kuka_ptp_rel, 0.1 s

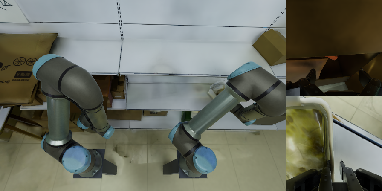R joints 37 -47 115 -171 -76 -78, 513 -648 91, 32 0 -95, -43 89 -15, 20. L joints 59 -59 153 -213 -46 -30, 479 394 228, 64 43 -63, -32 90 29, 88. Camera -80 9 1193, 48 -2 -87, 0 -100 2

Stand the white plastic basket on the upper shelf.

R: PTP_REL {A1 0.00, A2 0.37, A3 -0.03, A4 -0.35, A5 0.00, A6 0.00}
R: GRIP(20.6)
